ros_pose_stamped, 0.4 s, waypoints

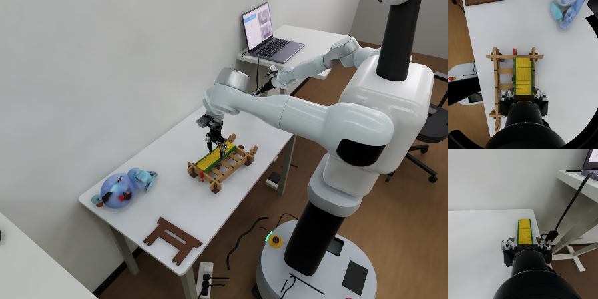R 679 -570 51, 70 -5 -71, -6 -100 0, 82. L 551 35 78, 0 0 -100, 99 -15 0, 64. Camera -2 800 962, 41 -62 -67, -84 -55 0
right_pose: {position: {x: 0.6791, y: -0.5704, z: 0.0507}, orientation: {x: 0.924, y: -0.028, z: 0.382, w: 0.013}}
right_gripper: {position: 0.0818}
left_pose: {position: {x: 0.5507, y: 0.0354, z: 0.0780}, orientation: {x: -0.758, y: -0.653, z: -0.001, w: 0.001}}
left_gripper: {position: 0.0644}

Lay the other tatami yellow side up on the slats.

right_gripper: {position: 0.0819}
left_pose: {position: {x: 0.5510, y: 0.0348, z: 0.0783}, orientation: {x: -0.758, y: -0.652, z: -0.001, w: 0.001}}
left_gripper: {position: 0.0794}
